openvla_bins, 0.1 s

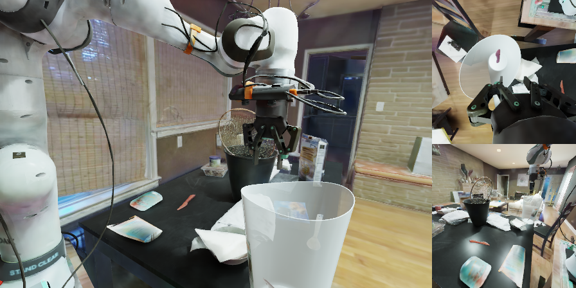R 126 49 520, -5 99 12, -79 -12 60, 60. Camera 530, 2 -98 -21

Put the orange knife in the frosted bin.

123 125 138 135 123 124 172
